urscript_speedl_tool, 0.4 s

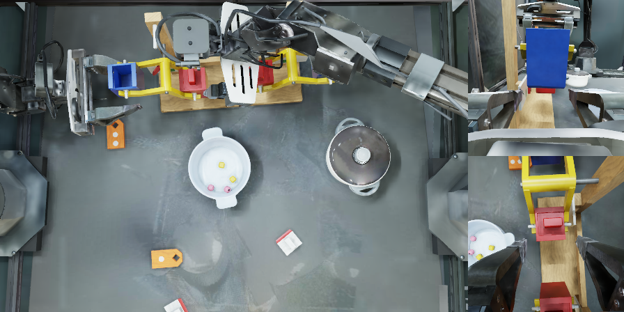R -53 692 219, -57 82 -3, -6 0 100, 58. L -189 741 208, 100 -5 9, 8 -3 -100, 59. Camera 857, -1 99 12, 100 1 0

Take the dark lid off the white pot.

speedl(in_tool([-0.001, 0.000, -0.046, 0.00, 0.00, 0.01]), a=5) # right
rq_move(1) # right
speedl(in_tool([0.001, 0.000, -0.047, 0.00, 0.00, 0.00]), a=5) # left
rq_move(1) # left
